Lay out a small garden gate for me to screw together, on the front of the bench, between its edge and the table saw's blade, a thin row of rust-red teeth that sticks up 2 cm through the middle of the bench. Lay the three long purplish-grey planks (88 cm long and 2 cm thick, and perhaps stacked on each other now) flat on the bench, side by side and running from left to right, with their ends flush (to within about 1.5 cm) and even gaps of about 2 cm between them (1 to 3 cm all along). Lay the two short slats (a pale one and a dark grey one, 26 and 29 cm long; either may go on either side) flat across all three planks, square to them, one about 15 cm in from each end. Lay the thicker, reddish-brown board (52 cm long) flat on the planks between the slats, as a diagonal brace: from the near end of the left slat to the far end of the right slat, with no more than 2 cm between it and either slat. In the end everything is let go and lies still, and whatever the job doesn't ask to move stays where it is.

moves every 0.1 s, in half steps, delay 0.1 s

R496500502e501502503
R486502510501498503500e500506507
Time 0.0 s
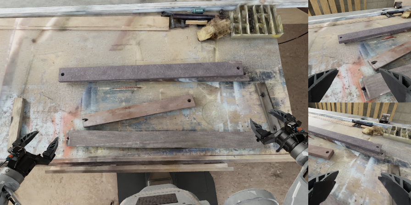C577 R598690281463557573590501544079e579668170 L394691262521559578596502472079e433665153

R470504523503494507500e501512517
R454504536504492512500e501518527
R437502547504488515500e501522534
R419500556506486516500e500526543
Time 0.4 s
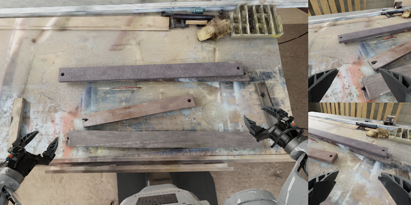C577 R589691286455553572587507549079e579671175 L394691262521559578596502472079e433665153

R403496562507482519500e498528549
R389490565507478522500e499530559
R375482568507476522500e499530567
R362476566507472519500e497528573
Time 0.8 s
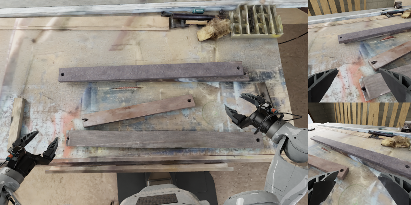C577 R568690299438543566577516561079e579676185 L394691262521559578596502472079e433665153

R351468561508468517500e497526580
R343462554507466514500e497522587
R336458544506464513500e496518592
R332454532506460509500e496512596
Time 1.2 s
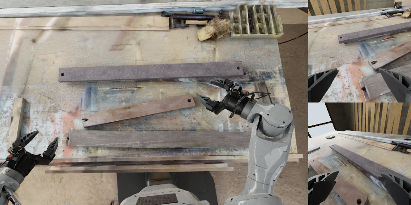C577 R537683309420533551559521578079e578680201 L394691262521559578596502472079e433665153

R331452519506458506500e495506600
R335454505506458502500e495498600
R341460490506458494500e495492598
R350468476507458490500e495484598
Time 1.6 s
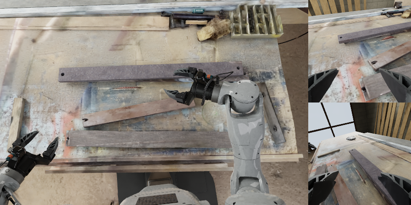C577 R504675309408530526533520592079e577680220 L394691262521559578596502472079e433665153

R364478466507460486500e494478595
R378492459506462480500e495472593
R393504455508464477500e495466590
R413518454509466472500e498460585
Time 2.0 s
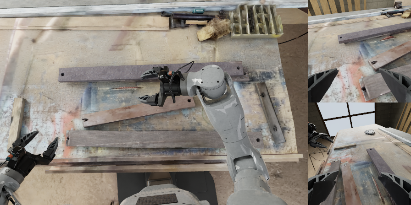C577 R479674301409541503509514599079e576675238 L394691262521559578596502472079e433665153

R432530454508470470500e499456581
R450538459510472468500e498452575
R467548466511476466500e498450568
R485554476510480463500e499448562
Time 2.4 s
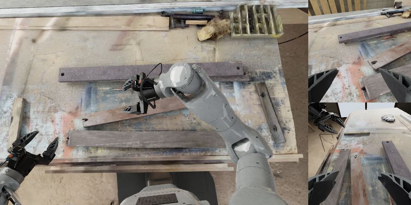C577 R468682292421560489492508599079e576667252 L394691262521559578596502472079e433665153

R501556484512484465500e501446556
R513556494512488465500e503448550
R523556501511490466500e502450544
R529550507511492469500e502452537
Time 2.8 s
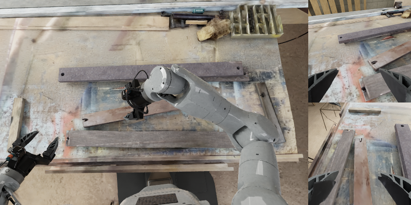C577 R469694289439578486484504599079e576657262 L394691262521559578596502472079e433665153

R534544513512494472500e502456530
R535538516511496473500e502462526
R534532518508498477500e501466520
R530524516507498483500e502472516
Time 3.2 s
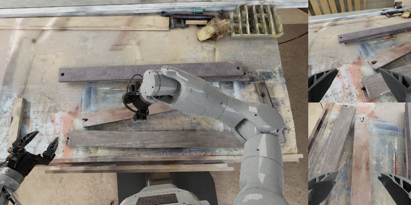C577 R476702291455589490481502598079e576650267 L394691262521559578596502472079e433665153

R524516514506500487500e503480509
R515510510504500493500e503488507
R506502506e501494503
R502500504
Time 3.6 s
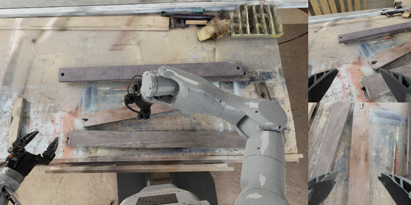C577 R479704292460591492480500598079e577647269 L394691262521559578596502472079e433665153

hold
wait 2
R499510502
R497522501
R497532498
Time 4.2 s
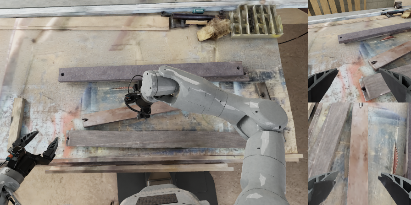C577 R479706293460591493481499598079e577648268 L394691262521559578596502472079e433665153

R496536495
R496534495
R496534495
R496534495
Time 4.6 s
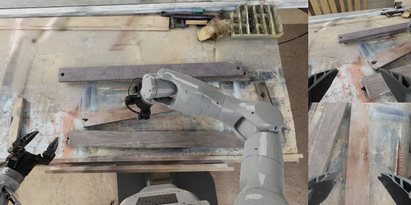C577 R478712293460591492480499598079e576650267 L394691262521559578596502472079e433665153

R498532496
R498530496
R498528496
R496526495
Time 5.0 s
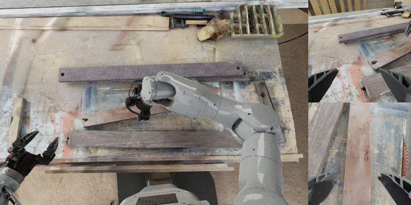C577 R478717293460591492481500598079e575652266 L394691262521559578596502472079e433665153

R496524495
R498522496
R498520496e498498503
R499516497e498496503
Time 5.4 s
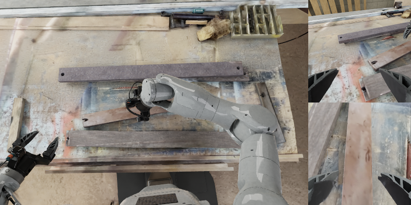C577 R477721292460591492481500598079e574654266 L394691262521559578596502472079e433665153

R501512498
R500510500
R498512499
R499514497
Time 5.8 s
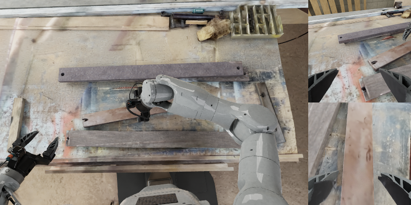C577 R477723293460591492481500598079e574654266 L394691262521559578596502472079e433665153

R499512497
R499512497
R499512497
R499512497
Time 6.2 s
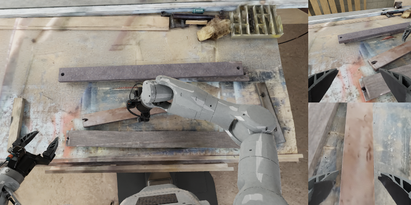C577 R477725293460591492481500598079e573654266 L394691262521559578596502472079e433665153

R498512496
R498510496
R499512497
R499512497
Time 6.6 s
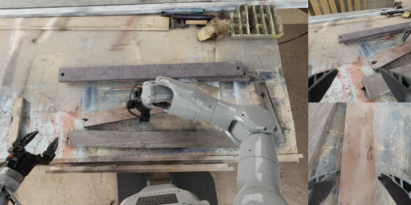C577 R477727293460591492481500598079e573655265 L394691262521559578596502472079e433665153

R499512497
R498510496
R499508497
R499506497
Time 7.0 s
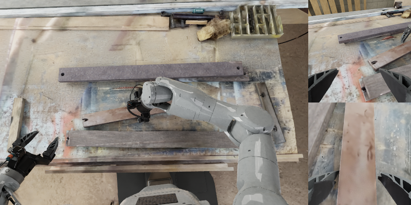C577 R477728293460591492481500598079e573655265 L394691262521559578596502472079e433665153

R499504497e499494504
R499504497e499494504
hold
hold
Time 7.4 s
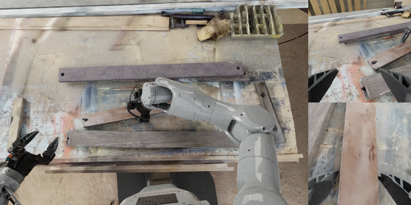C577 R477728292460591492480500598079e572655266 L394691262521559578596502472079e433665153

hold
R501502498498502499460
R501502498498502499460
R499500497500500500473
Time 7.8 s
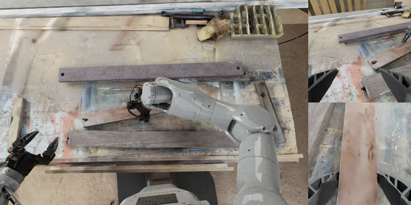C577 R477729292460591492481500598059e573655266 L394691262521559578596502472079e433665153

R500500500500500500481
R498500499500500500481
R498500499500500500481
R500480500
R500462500
R503448495502502501490
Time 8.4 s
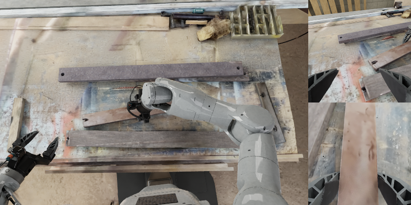C577 R479727291462592491482501598059e574654265 L394691262521559578596502472079e433665153

R506444492502504504490
R531434468502512504490
R552422451502520504490
R549432449499518504490
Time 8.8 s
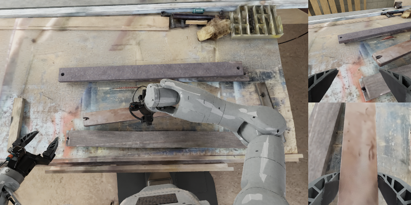C577 R486716286461592496491500600059e582650264 L394691262521559578596502472079e433665153

R534446460499512504490
R537452477506510499490
R538450480506510499490
R522466486504504501490
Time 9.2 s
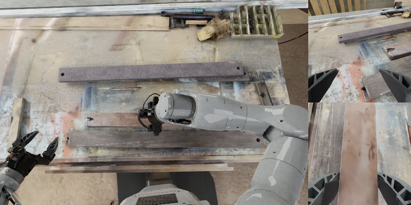C577 R493708277460592498501502600059e593640263 L394691262521559578596502472079e433665153

R504482501
R497490505
R495490504
R493490503
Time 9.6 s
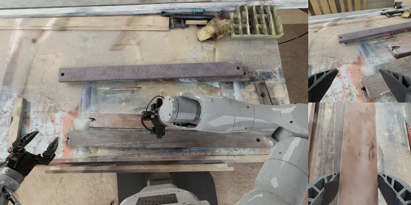C577 R494706277460592500501501600059e596636263 L394691262521559578596502472079e433665153

R493490503
R495492504
R496494502
R497496501
hold
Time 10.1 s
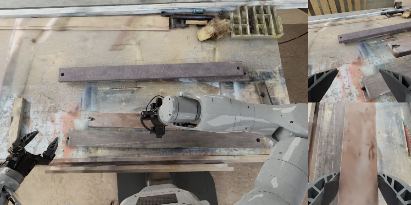C577 R494706277460591500501500600059e596636263 L394691262521559578596502472079e432664153

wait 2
R507504493 L503502509499504502500
R516508484 L508504517497508505500
R523514480 L510504524496510507500
R524516478e519476493 L510504524497510505500
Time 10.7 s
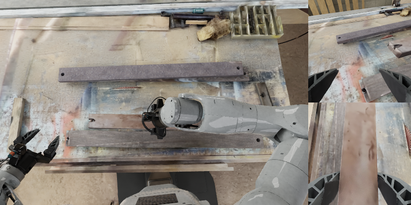C577 R496706275459591500501500600059e598635262 L396691265523561576595504468079e429664154

R524516478e517470497 L510504524497510505500
R527512482 L509506523494510506500
R524512485 L510504521495508504500
R521514483 L510504521497508505500
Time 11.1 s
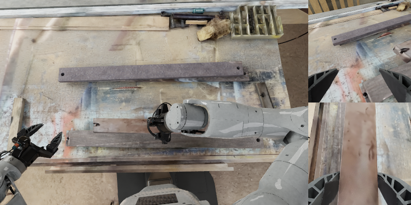C577 R500708271459591500501500600059e601631260 L398692269526564572592506461079e424664157

R522516481e514480493 L509506523497510505500
R526516476e514474493 L510504524496510507500
R528512480 L510506524496510507500
R526512483 L510504524497510505500
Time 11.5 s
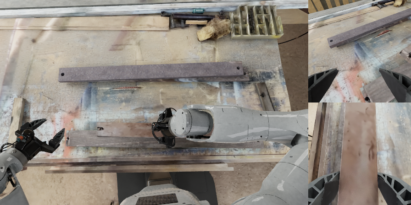C577 R504710267459591500501500600059e604629258 L400693274528567568589509455079e418663160

R524514482 L509504523495510504500
R522514481 L507504522495510504500
R523516477e511484491 L510506521497510505500
R522516478e510482492 L510506521496510507500
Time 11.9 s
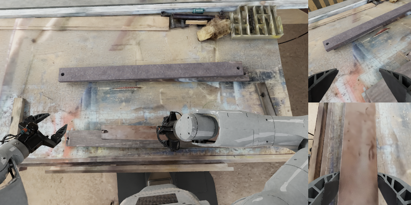C577 R508713264459591501501500600059e607628255 L402694278531570564585510448079e412661164

R522514481 L510504521496508507500
R521512487 L507504522497508505500
R517512485 L507504519498508503500
R514512486 L506504516498506503500
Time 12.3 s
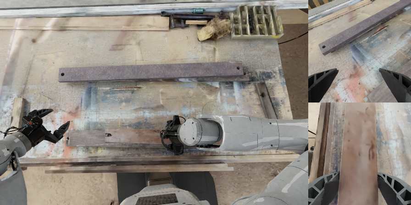C577 R511714262459591501501500600059e609626253 L403695282532573561582512443079e408660168

R512516486 L506504513498506503500
R508518491 L506504513498506503500
R507520493e496494507 L504502512498506503500
R508520496e494492508 L504502512498504503500
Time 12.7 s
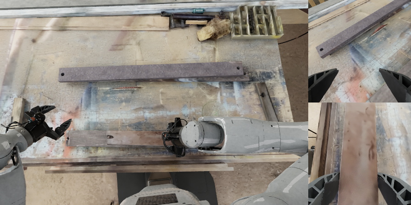C577 R512717260459591500501500600059e610626252 L405695284533574558579512440079e405659171

R507516497 L502502511498504503500
R506514499 L503502509
R504512498 L502502508498504503500
R505514496 L502502508
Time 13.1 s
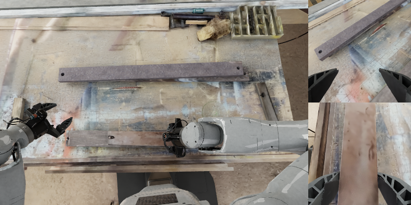C577 R513719260459591501501500600059e609625253 L406695286533576557577513438079e403658173

R505512496 L501502506
R505512496 L501502506499502502500
R502512497 L501502506
R502514497 L501502506499502502500
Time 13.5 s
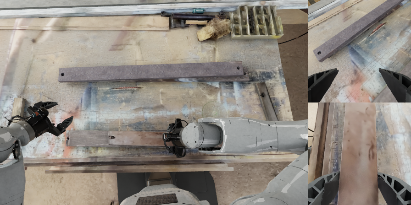C577 R513720260459591500501500600059e609626253 L406696287533576556576513436079e402658175

R504514498 L501502506499502502500
R505514496e494494508 L500500507499502502500
R505514496e493494510 L500502507499502502500
R504512498 L501502506499504502500
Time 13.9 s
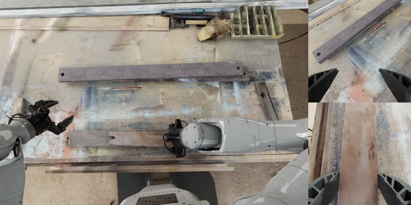C577 R513722259459591500501500600059e608626254 L407696288534577555575513435079e401657176

R503512502 L501502506
R503510499 L501500506499502502500
R505508496
R503506495
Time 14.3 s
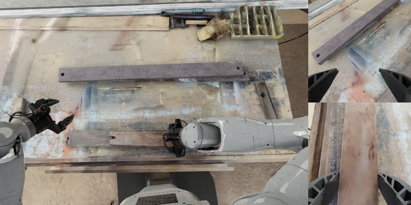C577 R513723260459591500501500600059e607626255 L407696289534577554574514434079e400657177

R503506495
R503506495
R503504495
R504504498
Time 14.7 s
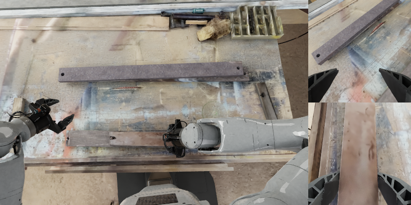C577 R513723259459591500501500600059e607626255 L407696289534577554574514434079e399657177

hold
hold
R500502500500500500521
R500502500500500500521
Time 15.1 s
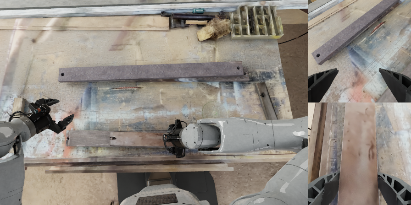C577 R513723259459591500501500600062e607626255 L407696289534578553574514434079e399657177

R503502499499500497517
R503502499
hold
hold
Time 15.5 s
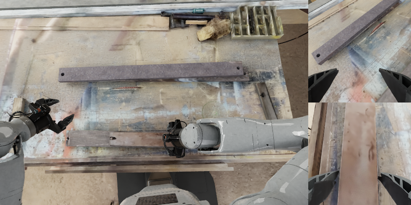C577 R513723259459591500501500600079e607626255 L407696289534578553574514434079e399657177

hold
R503490499
R503476502
R502466504
R501466506
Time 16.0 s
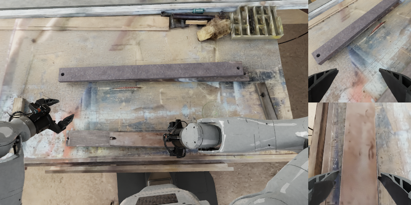C577 R514720260460592500501500600079e608624254 L407696289534578553574514434079e399657177

R499476504
R504480512
R510480517
R513478523
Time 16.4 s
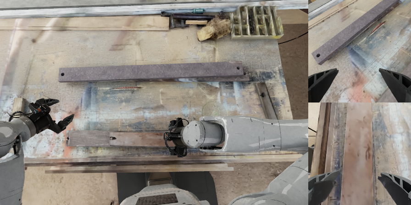C577 R515716261460592499501501600079e610622253 L407696289534578553574514434079e399657177

R513478523
R512478525501500498500e504476498
R512478525e502474501
R512478525
